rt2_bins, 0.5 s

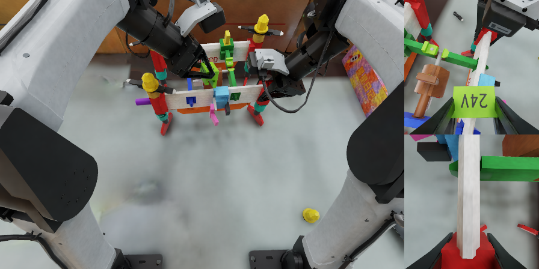R 393 -154 141, 1 50 -87, 100 7 5, 34. L 396 -10 227, 4 -68 -73, -93 -30 23, 39. Camera 80 6 553, 43 -1 -90, -3 -100 0

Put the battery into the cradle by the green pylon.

0 128 128 128 128 128 128 255 141 109 121 115 96 103 255
